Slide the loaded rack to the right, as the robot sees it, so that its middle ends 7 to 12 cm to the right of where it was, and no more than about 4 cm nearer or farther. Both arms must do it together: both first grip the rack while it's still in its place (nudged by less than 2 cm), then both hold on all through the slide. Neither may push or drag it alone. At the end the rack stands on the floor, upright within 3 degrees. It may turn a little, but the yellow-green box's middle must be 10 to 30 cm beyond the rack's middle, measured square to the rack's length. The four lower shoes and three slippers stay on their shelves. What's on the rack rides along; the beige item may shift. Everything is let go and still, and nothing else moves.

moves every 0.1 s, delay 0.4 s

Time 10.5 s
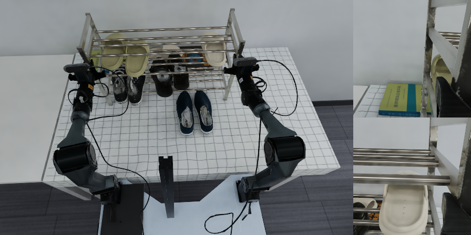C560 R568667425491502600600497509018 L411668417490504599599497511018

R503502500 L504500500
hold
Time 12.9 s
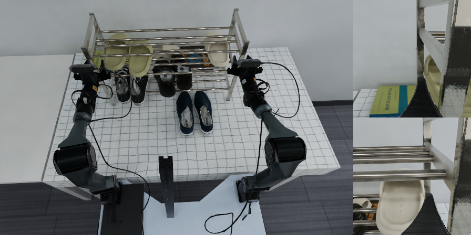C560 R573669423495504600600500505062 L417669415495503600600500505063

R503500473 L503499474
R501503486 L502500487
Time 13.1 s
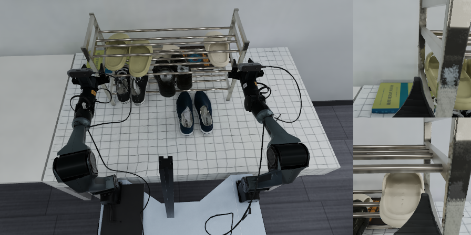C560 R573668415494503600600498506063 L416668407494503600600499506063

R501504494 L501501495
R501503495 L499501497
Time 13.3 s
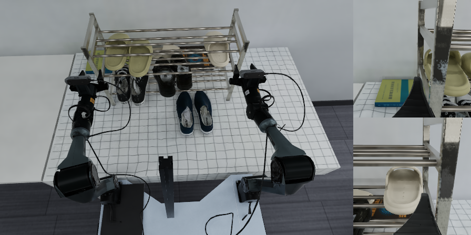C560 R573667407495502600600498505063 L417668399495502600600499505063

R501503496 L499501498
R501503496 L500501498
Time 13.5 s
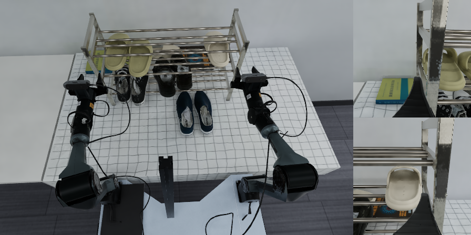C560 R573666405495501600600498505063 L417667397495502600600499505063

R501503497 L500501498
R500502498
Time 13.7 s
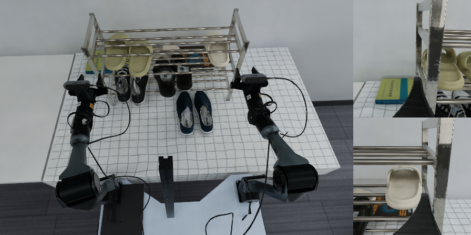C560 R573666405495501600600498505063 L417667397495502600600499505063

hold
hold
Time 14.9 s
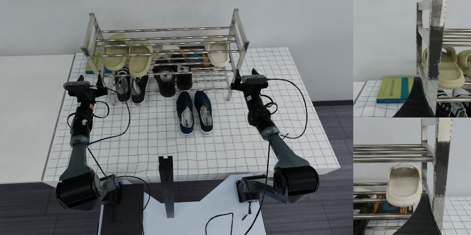C560 R573667404495503600600499505063 L417668396495502600600500505063

hold
hold
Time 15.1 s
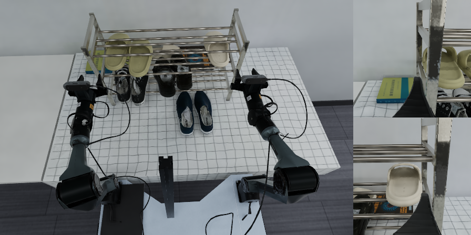C560 R573667404495503600600499505063 L417668396495502600600500505063

done
